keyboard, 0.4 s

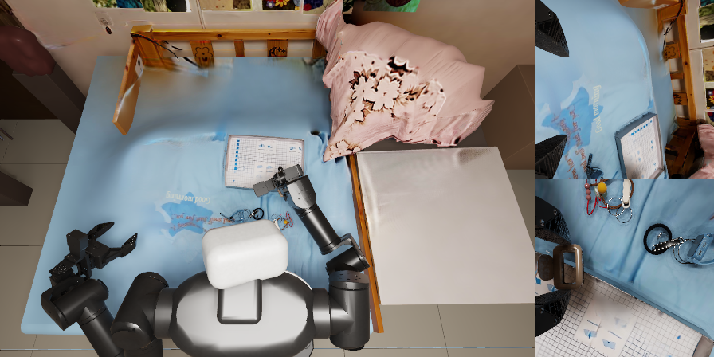R 68 1191 478, -5 98 19, -39 -20 90, 56. L -482 1041 275, 34 56 76, 92 -2 -39, 92. Camera 1320, 1 91 40, 100 -1 0

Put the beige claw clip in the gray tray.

R> d27 f4 w95 i3 q16 l5 x7
